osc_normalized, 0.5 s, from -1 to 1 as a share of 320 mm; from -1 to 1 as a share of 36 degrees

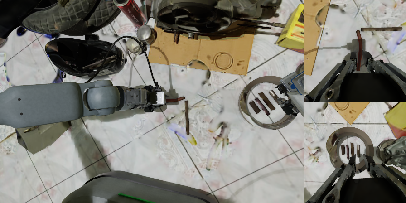R 399 -364 83, 14 13 -98, 69 -73 0, 24. L 345 6 14, 8 -45 -89, -98 -18 0, 18. Camera 334 -150 864, 0 24 -97, 14 -96 -24

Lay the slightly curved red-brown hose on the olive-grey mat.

[0.002, -0.002, 0.002, 0.003, -0.001, -0.003, 0.54, -0.004, 0.001, 0.118, 0.000, 0.000, 0.000, 1.00]
